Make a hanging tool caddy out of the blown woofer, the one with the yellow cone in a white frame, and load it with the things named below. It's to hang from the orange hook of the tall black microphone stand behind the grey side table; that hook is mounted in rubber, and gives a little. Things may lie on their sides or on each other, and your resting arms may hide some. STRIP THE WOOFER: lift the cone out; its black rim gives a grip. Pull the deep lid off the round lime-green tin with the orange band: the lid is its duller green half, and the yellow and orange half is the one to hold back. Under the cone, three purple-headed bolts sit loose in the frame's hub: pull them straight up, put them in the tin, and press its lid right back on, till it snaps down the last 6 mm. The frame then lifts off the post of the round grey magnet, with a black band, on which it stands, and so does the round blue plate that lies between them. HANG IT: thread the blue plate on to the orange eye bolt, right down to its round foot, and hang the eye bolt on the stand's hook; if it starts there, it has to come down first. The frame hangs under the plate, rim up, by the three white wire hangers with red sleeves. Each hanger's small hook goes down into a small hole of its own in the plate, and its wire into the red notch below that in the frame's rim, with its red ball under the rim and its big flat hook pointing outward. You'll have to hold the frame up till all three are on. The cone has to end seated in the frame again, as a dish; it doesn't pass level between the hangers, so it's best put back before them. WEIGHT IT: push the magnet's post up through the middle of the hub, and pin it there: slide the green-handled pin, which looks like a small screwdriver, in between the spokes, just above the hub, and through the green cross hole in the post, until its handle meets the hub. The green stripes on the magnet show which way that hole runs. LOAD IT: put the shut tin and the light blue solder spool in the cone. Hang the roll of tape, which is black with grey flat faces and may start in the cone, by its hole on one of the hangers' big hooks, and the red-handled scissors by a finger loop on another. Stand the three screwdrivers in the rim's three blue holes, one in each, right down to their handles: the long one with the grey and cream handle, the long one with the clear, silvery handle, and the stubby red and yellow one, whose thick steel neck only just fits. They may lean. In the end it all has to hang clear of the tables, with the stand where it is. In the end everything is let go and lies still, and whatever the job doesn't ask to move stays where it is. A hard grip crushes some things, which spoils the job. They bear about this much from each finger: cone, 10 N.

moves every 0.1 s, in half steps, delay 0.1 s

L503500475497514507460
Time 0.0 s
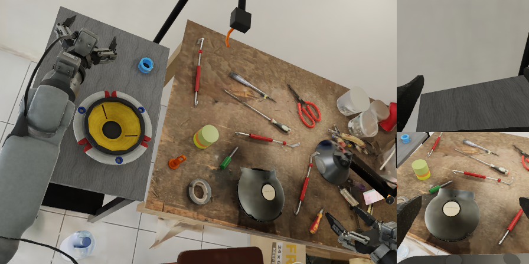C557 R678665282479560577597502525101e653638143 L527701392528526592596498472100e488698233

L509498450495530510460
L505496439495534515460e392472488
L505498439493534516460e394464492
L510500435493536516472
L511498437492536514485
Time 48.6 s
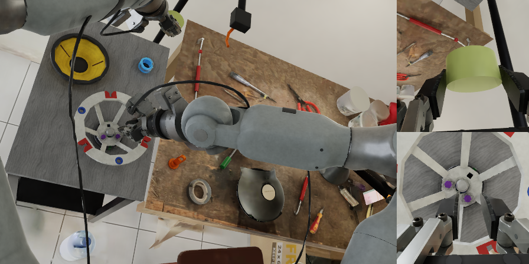C557 R550711329474594522567501574025e645591289 L571681396559571539444501583055e467600304

R502532499e482498509
R499530503e477498509
R504528500
R504522502
R500520500
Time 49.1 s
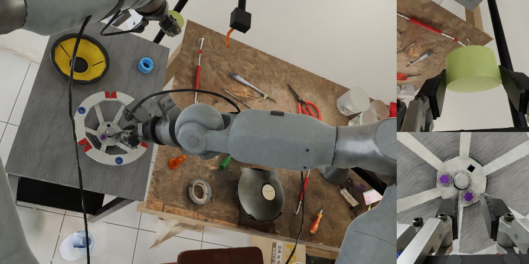C557 R551719329474594522567501574025e642594291 L571681396559571539444501583055e467600304

R500518500
R500512500
R498510501
R498510501
R500512500
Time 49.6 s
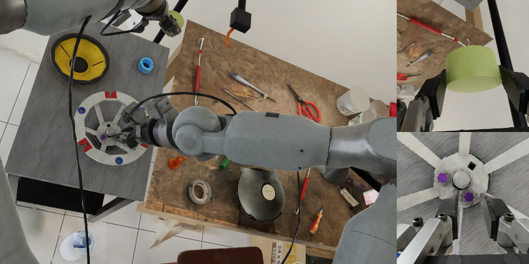C557 R551722329474594522567501574025e642596292 L571681396559571539444501583055e467600304

R500512500
R498512501
R498510501
R500506500500502500474
R500502500500502500474
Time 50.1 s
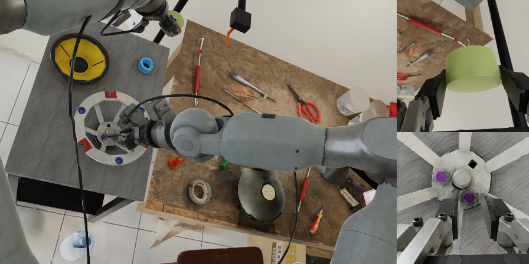C557 R551725329474594522567501574020e641598292 L571681396559571539444501583055e467600304

R500500500500500500485
R498500501500500500490
R498500501500500500490
R500500500500500500490
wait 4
R498484501
R500468500
R498436501
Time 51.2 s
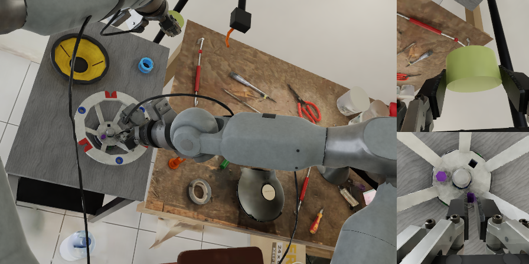C557 R551723329475594521568502573011e642596291 L571681396559571539444501583055e467600304

R499412503
R506394510505502504490
R517390513506506506490
R548406518509512504490
R572420522514516503490e555438436
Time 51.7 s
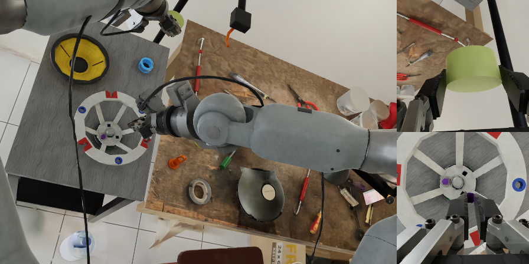C557 R555701330473593524571502571011e649584284 L571681396559571539444501583055e467600304

R580458517507518500490e540452447
R577488512502516496490
R573502512501516495490
R546502507500510496490
R544508506499512498490
